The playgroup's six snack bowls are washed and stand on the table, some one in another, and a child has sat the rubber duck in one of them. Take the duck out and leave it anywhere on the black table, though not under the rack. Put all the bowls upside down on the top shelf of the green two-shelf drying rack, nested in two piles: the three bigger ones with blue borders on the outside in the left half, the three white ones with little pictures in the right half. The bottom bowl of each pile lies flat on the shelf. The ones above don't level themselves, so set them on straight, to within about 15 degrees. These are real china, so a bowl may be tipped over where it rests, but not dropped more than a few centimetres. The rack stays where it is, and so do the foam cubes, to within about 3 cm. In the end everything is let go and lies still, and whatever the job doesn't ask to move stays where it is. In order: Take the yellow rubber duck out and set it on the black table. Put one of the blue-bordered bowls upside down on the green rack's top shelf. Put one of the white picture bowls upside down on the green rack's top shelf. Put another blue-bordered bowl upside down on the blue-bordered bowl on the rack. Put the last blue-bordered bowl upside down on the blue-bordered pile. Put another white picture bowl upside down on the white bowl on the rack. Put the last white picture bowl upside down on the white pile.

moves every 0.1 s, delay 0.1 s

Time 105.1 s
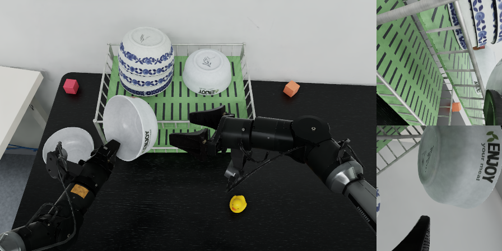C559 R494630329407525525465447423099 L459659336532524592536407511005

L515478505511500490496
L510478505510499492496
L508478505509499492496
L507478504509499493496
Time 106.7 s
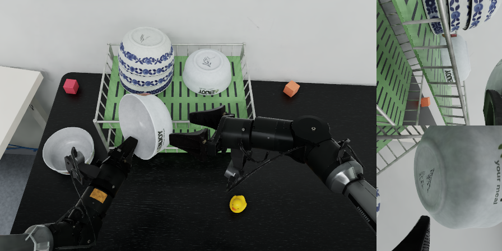C559 R494630329407525525465447423099 L467655337536509593524403500005

L499495501
hold
hold
L499502500
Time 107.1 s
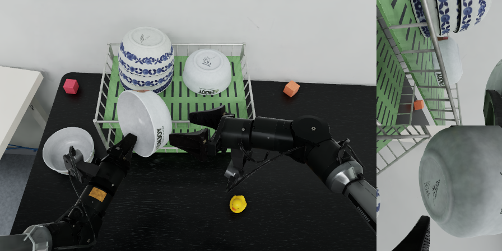C559 R494630329407525525465447423099 L467653337536507593523403499005

L500502500
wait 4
R496501502
R492502503
R485504506
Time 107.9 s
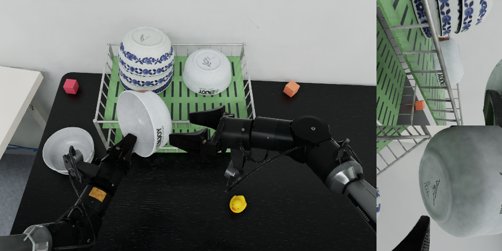C559 R493631329407526524465447423099 L467654337535508593524403499005

R481503507
R481501508502502500500
R488499506502502501500
R490498506
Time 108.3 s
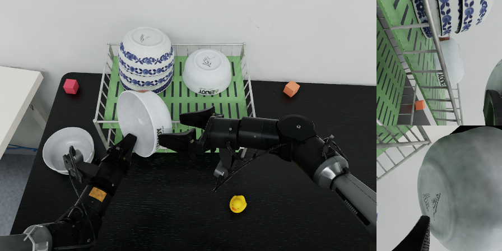C559 R489633330407527524465447423099 L467654337535508593524403499005

R490498505
R489499505
R490499505
R492498505
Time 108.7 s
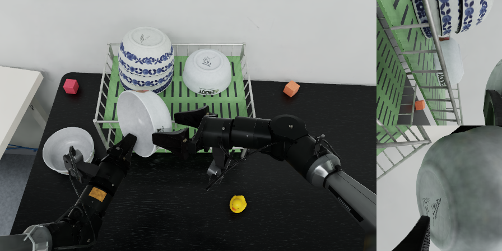C559 R486634331407526524465447423099 L467654337535508593524403499005

R492498504
R491498504
R493497504
R496497503
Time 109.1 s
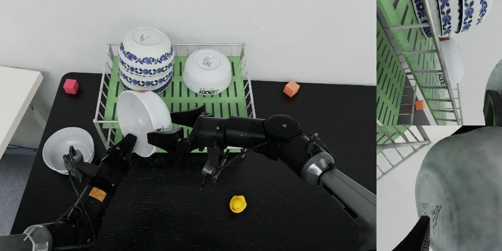C559 R483635332407526524465447423099 L467654337535508593524403499005

R498497503
R498496502
R498496502501501500460
R498496502501501500460
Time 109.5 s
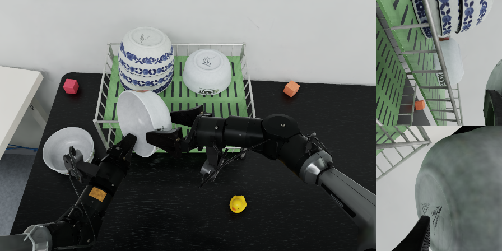C559 R483634332407526525465447423085 L467654337535508593524403499005

R499497502501501500465
R499498501501501500474
R499499501500501500474
R499499501500501500474
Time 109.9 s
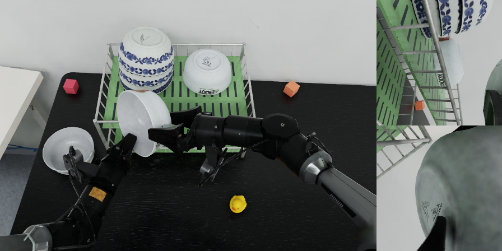C559 R483634333407526525464447423077 L467654337535508593523403499005

hold
hold
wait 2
L501500499500501500521
L501500499500501500521
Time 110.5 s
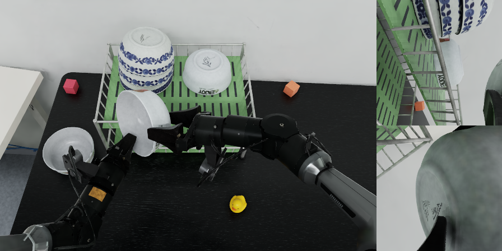C559 R482634333407526526463447423077 L467653338535507593523403499011

L500501499500501500514
R501497497 L499504499
R501496497 L498504499
R500497497 L498504499
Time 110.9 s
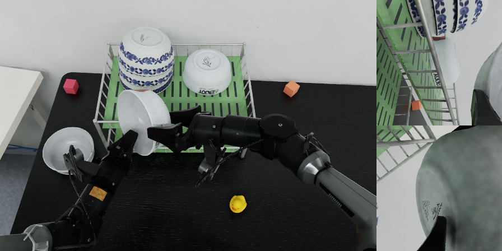C559 R482635334408527527462447424077 L467652338536506593523403497025

R500497497 L499504499
R500496497 L494502494498499499515
R500495497 L489500489497499498516
R502495500503499499490 L479501481495498497508
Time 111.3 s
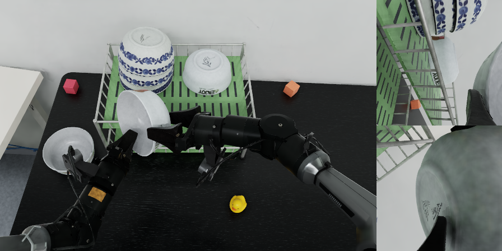C559 R482635333407527526463447424077 L466651336536505593521402497039

R504495503506500498490 L474503476493498496500
R510494509512500493490 L473511483491497502500
R514492514518501489490 L474519493489497508500
R519491519522502486490 L476524502488497514500
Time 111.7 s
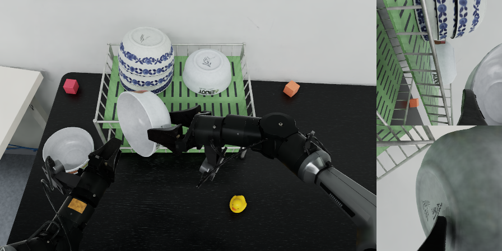C559 R483635333408529526462452421077 L459651331534509593518402503040

R521491523523504485490 L476527506488497517500
R523492526524505484490 L477527507488498518500
R524492528524505483490 L478524508489499518500
R524492528524505483490 L478521508489499518500
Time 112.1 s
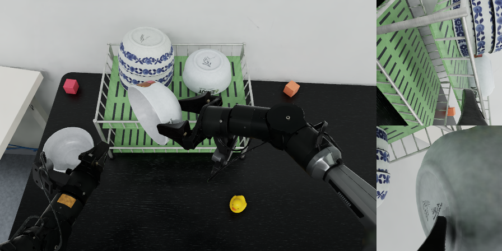C559 R489633339414538534457480412077 L449661333526529592536409519040

R525491528524505483490 L478520508489499518500
R525491529524505482490 L477520509489499517500
R525490529524505482490 L475520509488500517500
R525490529524505482490 L474522509487500517500
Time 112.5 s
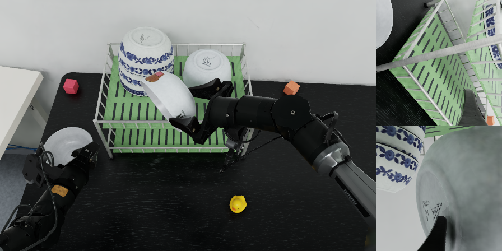C559 R495633345422546543455507411077 L440666336517543589551419529040

R526490530524505482490 L473523509486501518500
R527490531525505482490 L471523508486501517500
R527489531525505481490 L469522508486501517500
R527489532525506481490 L468522507486502516500
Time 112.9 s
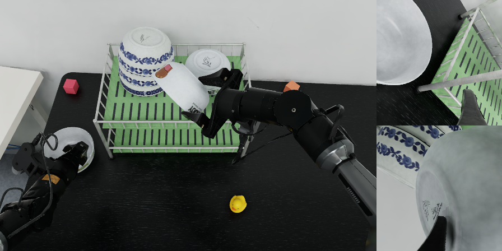C559 R501633350430550551458530414077 L431672338509555583563433538040

R527489533525506481490 L466522507485502516500
R527491534525506480490 L465523507485503516500
R527492535525505480490 L463524507485503516500
R526494537524505480490 L463525507485504515500
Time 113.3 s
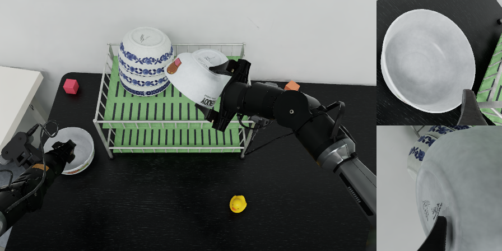C559 R507634357442552563466554423077 L420678341499567574574451546040

R524496538524505480490 L463525507485504514500
R518495531519504486490 L474519505488504509500
R517495531519503486490 L474520505489504508500
R517497532520503484490 L471523506488504509500
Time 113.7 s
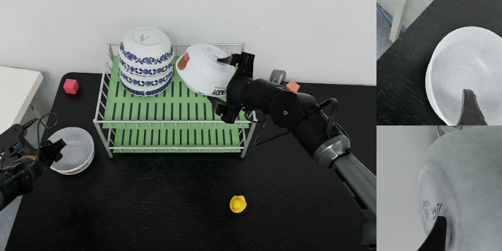C559 R513636365452550572477572435077 L408685343491576564582469549040

R515497529518503486490 L474521505490504507500
R514500533520503484490 L478519504491504506500
R513504536521502482490 L481518503491504505500
R510508539523501480490 L487514502494503503500
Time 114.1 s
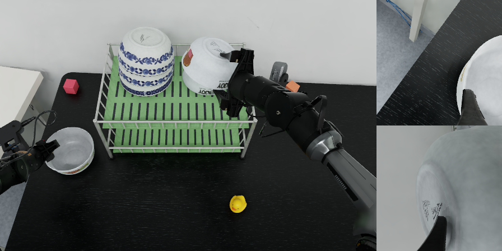C559 R516639373461547579489583446077 L400691345486581557586481547040

R507509537523499480490 L494509500496501501500
R505503529520499485490 L498505499
R503502523516499489490 L499504500
R501500519514499493490 L499504500
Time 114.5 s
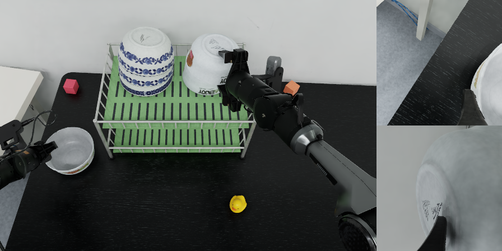C559 R517645380466543584503590456077 L398692345486582555588484546040

R500500516513499494490 L499504500
R500499514512499495490 L500503499
R500497513511499496490
R501493511510499497490
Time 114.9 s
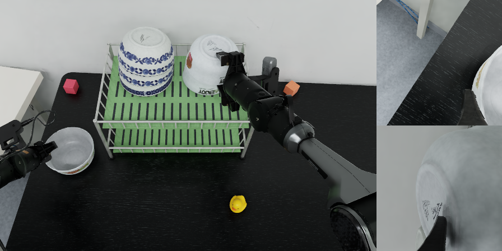C559 R517650383468541585509591460077 L398693345486583555587484547040

R501493510510499498490
R501494509509500499490
R500495509509500499490
R500496509509500499490
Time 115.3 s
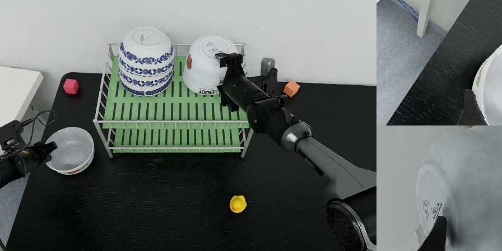C559 R517652385468540586510592461077 L398693345486583554587484547040

R500493508508500499490
R500490507508499499490
R501488507509499499490
R501487507509500499490
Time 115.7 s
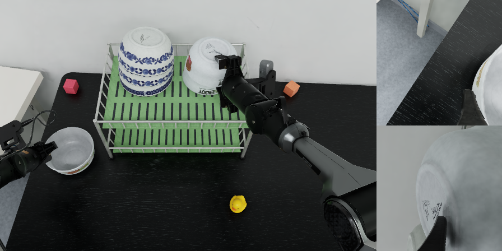C559 R517654385468540586510592461077 L398693345486583554587484547040

R501487507509500499490
R501487506508499499490
R501489505507500500490
R500492504505500500490
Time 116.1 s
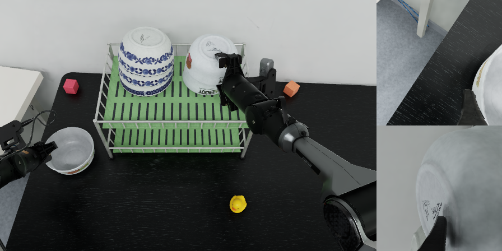C559 R517652386468536588511593466077 L398693345486583554587484547040

R500495502503500500490
hold
hold
hold
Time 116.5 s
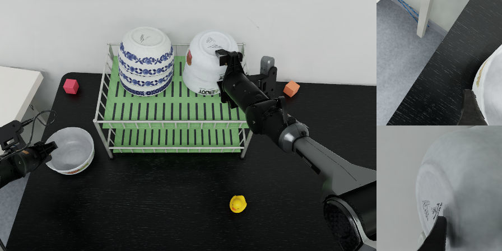C559 R517651387468534589511594468077 L398694345486583554587484547040

hold
R499504500 L500503501
R498508501499500500490 L501507503
R496516501498499499490 L502514505500499499500
R494522501497499499490 L502519507501498500500
R495523500 L502519507502497500490
R496520499 L503518506502497500490
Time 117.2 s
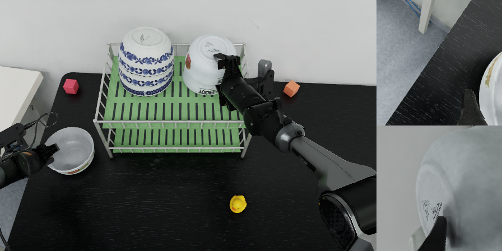C559 R516656387468536588511593466077 L398699345486584552586484549038

R496512499 L503515503502498501495
R497506499 L503513500
R497504499 L503509499
R497504499 L503506499
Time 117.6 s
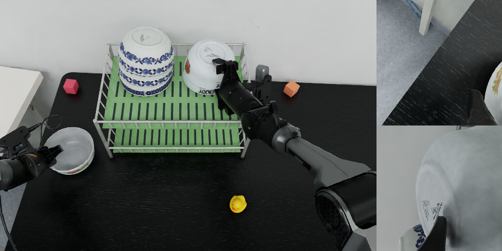C559 R516659387468536588511593466077 L398704347484583553584483551031

R497504499 L503503499
R498504498 L503502499
R498503498499499499514 L503501498500500500470
R498503499499499499513 L503502498500500500470
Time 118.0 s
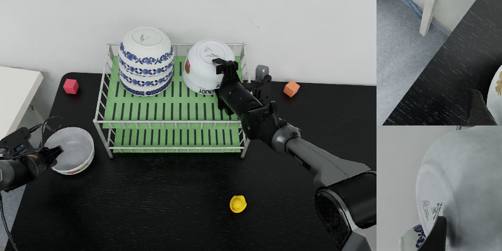C559 R516659387468535588511594467079 L398704347484583553584483551016

R498503499499499499510 L502501499500500500485
R498504498 L501501499500500500495
R499505498 L501501499500500500495
R499505499 L501501499500500500495
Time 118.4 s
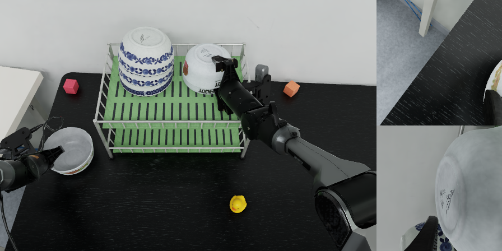C559 R516659387467534588512594468088 L398704347484583554584483551006

R499505500496500499500 L501494499
R499505501494500498500 L500488500500501499495
R499507501489500496500 L501474498502500498495
R500509501485499495500 L500460497506498497495
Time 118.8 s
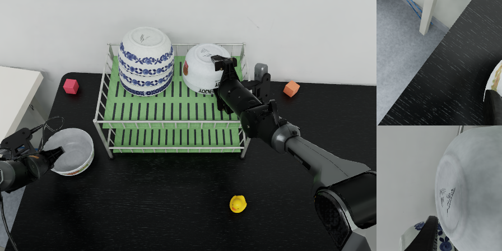C559 R515659388468538586513592464089 L400703345485584552585484550006

R500509500488499496500 L498463500507498498495
R501506496488499496511 L497461498511494497495
R502503494486499495511 L499458492513491496495
R502503495488499496506 L498465494512492496495
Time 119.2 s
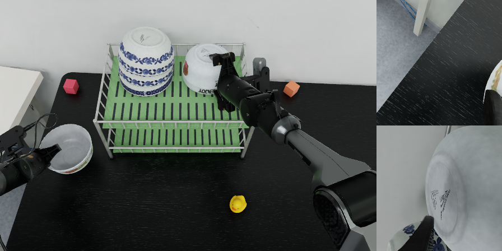C559 R515659387469551580517586452099 L401693342486581557582477552006

R503490493491500497500 L499462493513491495495
R504478491493499498500 L500458491515490494495
R503472485492500503500 L503453488518489492495
R501468480492501507500 L505452488519489491495
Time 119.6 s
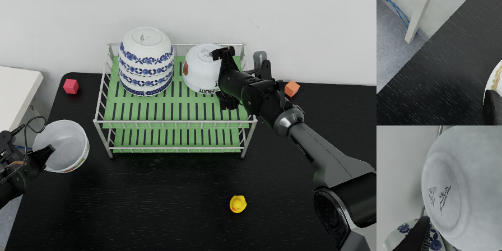C559 R516654385469558575519581445099 L402683338485574565576467555006

R497476474489503513500 L509453489519490489495
R494486471486504517500 L513454490520492489495
R491492469483504519500 L518457493520495488495
R489496467481503520500 L522460495520497488495
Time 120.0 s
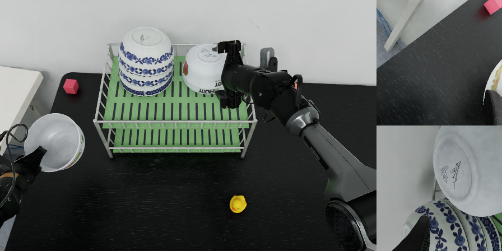C559 R514647379464560571507578437099 L406673333486565574568451555006

R489498465480503520500 L526463499520499487495
R490498466480503520500 L528464502520500487495
R492497467480504520500 L531465506520502486495
R493496468481504520500 L534466509520503486495
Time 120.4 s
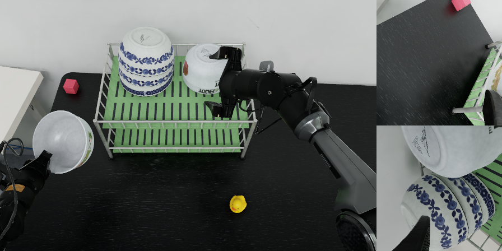C559 R509644368451564559487562423099 L417666330497554584560433545006

R494496469481503520500 L537469511520505485495
R494496470481503520500 L539471512519505486495
R496497478485502514500 L527473511516503489495
R496497479486502513500 L528476512514504491495
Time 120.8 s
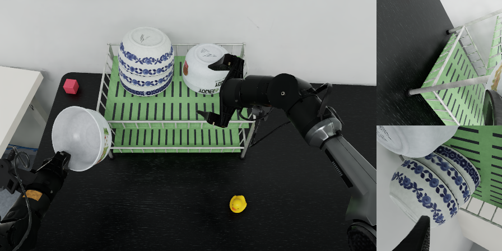C559 R507642360441562551474546415099 L429663331509543590552421532006

R496496477485502514500 L531478512513504489495
R497497479487502513500 L530479511512504489495
R496496479486502514500 L531478512513503488495
R496495478485502515500 L535478513513504487495
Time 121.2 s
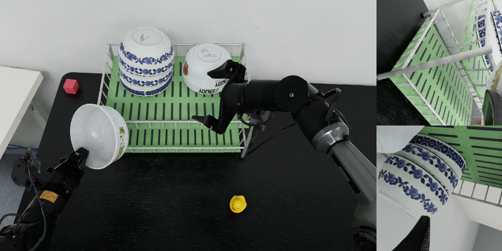C559 R505641355434560545467531411099 L440661332519535592547415523006

R496495479486502514500 L533478512513503488495
R495495478486502514500 L535476511513503487495
R494494478485502515500 L538475512514504487495
R495495479486502514500 L535474512513503487495
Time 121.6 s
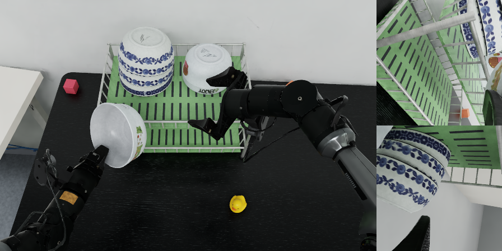C559 R503639350427556540461515409099 L451661334527527592540410515006

R493493477484502516500 L536472511513503486495
R491492474482502518500 L538472510513504485495
R489491471480502520500 L529474508512503487495
R488491470480501521500 L518476507510501490495
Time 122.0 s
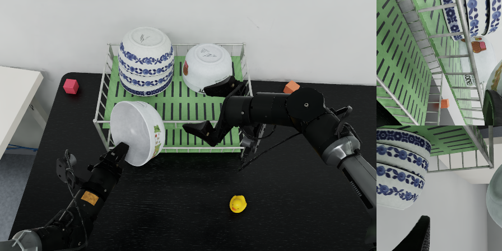C559 R500636343419547534457491410099 L464660335534517592530405506006

R492493478485500515500 L510477506508500493495
R492492480486500514500 L506478506507500494495
R492492481486501514500 L504479506507499494495
R492492480486501514500 L503480506506499495495
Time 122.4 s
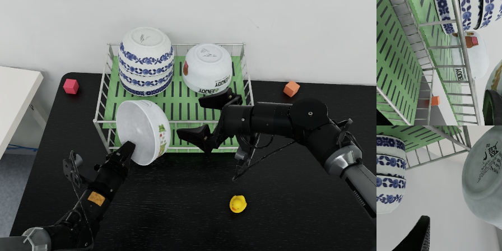C559 R498635337413539530458472414099 L465659335535515592528404505006

R493493482487500513500 L503479506506499495495
R493493483489499511500 L502483505505500496495
R493493484490499510500 L501488502504500497495
R493493484490499509500 L500492501502500498495
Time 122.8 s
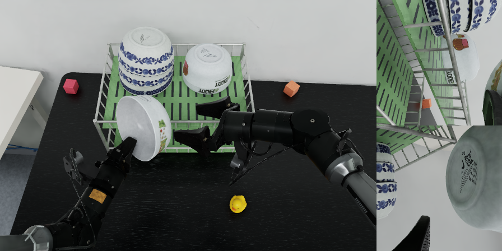C559 R497634334410534529459461418099 L466656337535510593525403501006

R494494485491499509500 L501495500
R495494486491499509500 L500497500
R495494487492499508500
R496494489494499507500
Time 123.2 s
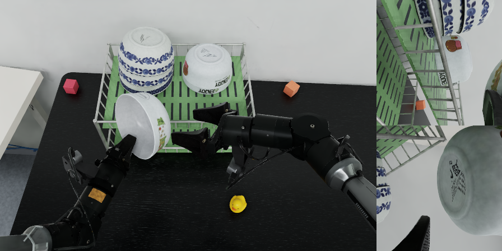C559 R495633332409530528461453421099 L466654337535508593523403500006

R497495491495499505500
R498496492496498504500 L500502500
R498497493497498503500 L500502500
R498497493497498503500 L500502500
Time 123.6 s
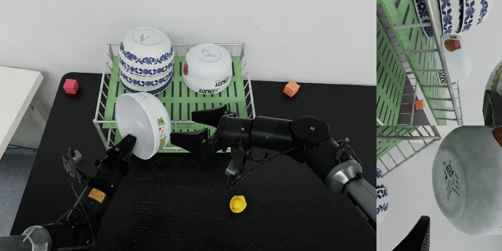C559 R495632331408528527462450422099 L467654337536508593523403499006

R499497493497498503500
R499497494498499502500
R499498496
hold
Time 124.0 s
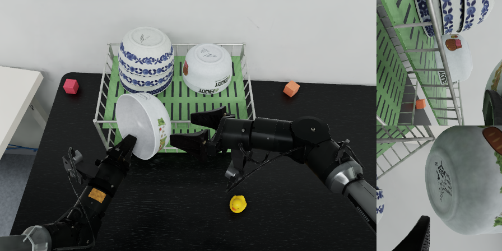C559 R494631329407527526464448423099 L467654337536508593523403500006

hold
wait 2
R496501501
R492502502500499500500
R485503504
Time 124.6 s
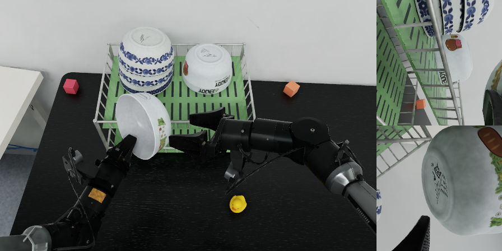C559 R493631328407526524465447423099 L467654337536508593523403500006

R482505507500499500500
R482506510
R489505510
R491504510
